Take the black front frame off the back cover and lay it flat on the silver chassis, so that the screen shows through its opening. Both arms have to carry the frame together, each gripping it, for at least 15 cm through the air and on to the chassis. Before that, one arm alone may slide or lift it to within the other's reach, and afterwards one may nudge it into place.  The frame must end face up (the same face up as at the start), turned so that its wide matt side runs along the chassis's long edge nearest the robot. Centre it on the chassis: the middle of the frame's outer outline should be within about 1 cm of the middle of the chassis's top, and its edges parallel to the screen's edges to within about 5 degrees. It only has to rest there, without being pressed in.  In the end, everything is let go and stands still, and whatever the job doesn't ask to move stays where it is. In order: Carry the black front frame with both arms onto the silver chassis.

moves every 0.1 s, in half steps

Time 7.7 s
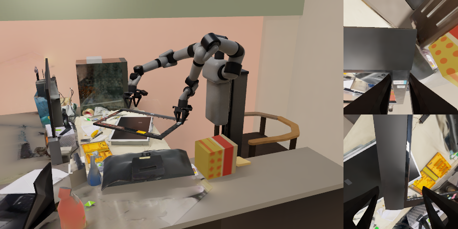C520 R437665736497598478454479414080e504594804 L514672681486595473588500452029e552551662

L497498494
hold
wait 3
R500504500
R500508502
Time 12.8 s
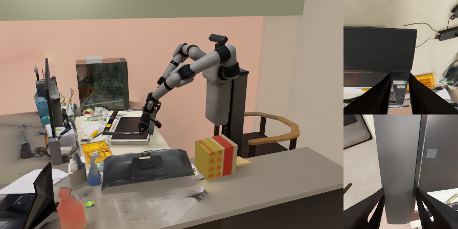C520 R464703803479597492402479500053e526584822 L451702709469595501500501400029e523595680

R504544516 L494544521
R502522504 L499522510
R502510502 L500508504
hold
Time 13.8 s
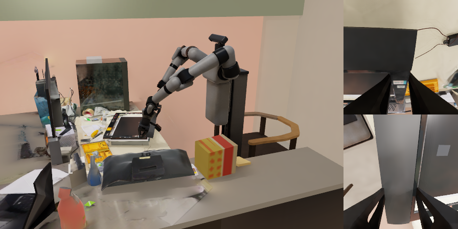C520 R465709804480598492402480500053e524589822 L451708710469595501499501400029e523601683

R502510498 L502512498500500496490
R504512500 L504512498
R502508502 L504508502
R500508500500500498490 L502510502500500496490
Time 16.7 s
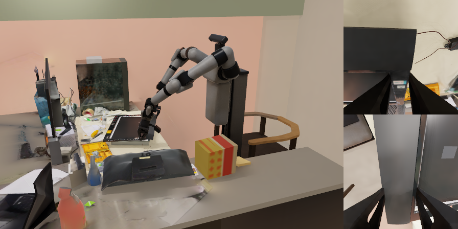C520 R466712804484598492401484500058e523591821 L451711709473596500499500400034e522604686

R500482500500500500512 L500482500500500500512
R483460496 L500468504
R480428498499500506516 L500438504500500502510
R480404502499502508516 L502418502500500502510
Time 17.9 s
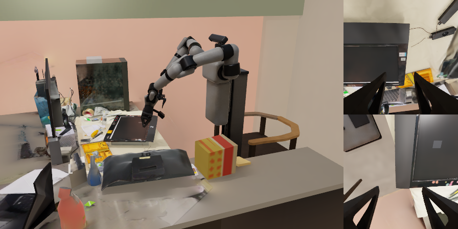C520 R473690807487599492401487500079e534572823 L458688712474596500498499400050e525582678

R479488492499500506500 L496500504
R479488494499500506500 L496500504
R483490496 L498500504
R488494497
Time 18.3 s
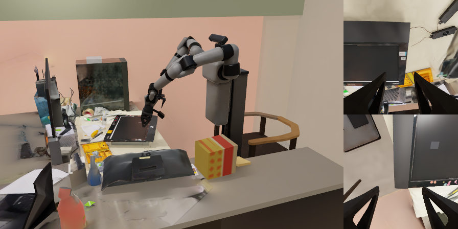C520 R472689807486599492401486500079e534572823 L457687712473596500499499400050e525582678

R492496497
R496498498
hold
hold
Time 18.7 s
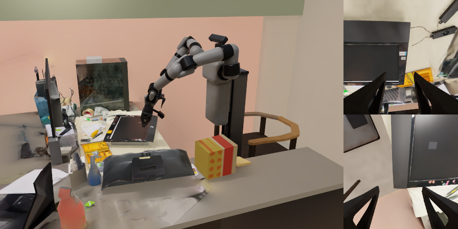C520 R471689807485598491401485500079e535572823 L457687712473596500499500400050e525582678

hold
hold
hold
hold
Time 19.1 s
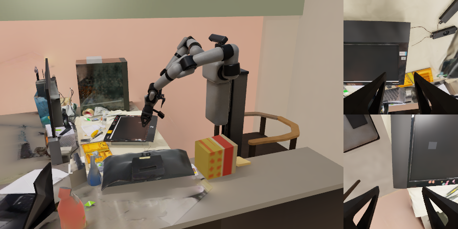C520 R471689807485598491401485500079e534572823 L457687712473596500499500400050e525582678

hold
hold
hold
hold
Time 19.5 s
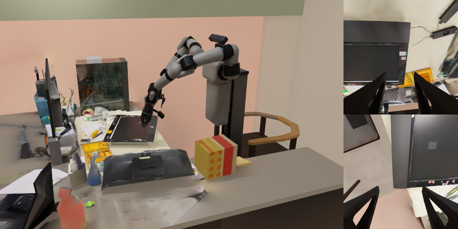C520 R471689807485598491401485500079e534572823 L457687712473596500499500400050e525582678

hold
hold
hold
hold
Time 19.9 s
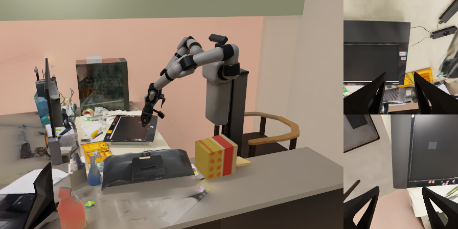C520 R471689807485598491401485500079e534572823 L457687712473596500499500400050e525582678

done
